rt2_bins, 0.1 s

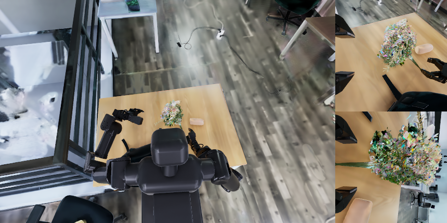R 412 -148 68, 87 34 -36, 36 -93 0, 77. L 465 181 286, 33 -51 -79, -76 35 -55, 59. Camera -156 6 1469, 48 -2 -88, -6 -100 -1

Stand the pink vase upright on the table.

0 128 126 131 129 126 128 28 128 128 128 128 128 128 112
